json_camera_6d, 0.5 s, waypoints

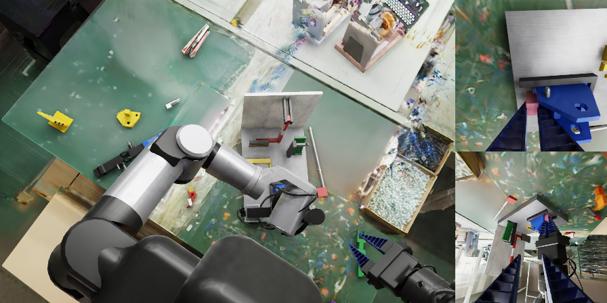R 318 222 894, -41 -33 85, -71 70 -7, 33. L 164 180 1075, 2 22 98, -4 -98 22, 16. Camera 1130, 0 -28 -96
{"right": {"position": [0.318, 0.222, 0.894], "rotation": [0.572, 0.628, 0.527, -0.707, 0.703, -0.070], "gripper": 0.033}, "left": {"position": [0.164, 0.180, 1.075], "rotation": [-0.999, 0.040, 0.016, -0.035, -0.975, 0.217], "gripper": 0.016}}

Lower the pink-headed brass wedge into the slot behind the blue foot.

{"right": {"position": [0.318, 0.222, 0.894], "rotation": [0.572, 0.628, 0.527, -0.708, 0.703, -0.070], "gripper": 0.034}, "left": {"position": [0.164, 0.175, 1.060], "rotation": [-0.999, 0.042, 0.017, -0.037, -0.975, 0.221], "gripper": 0.000}}
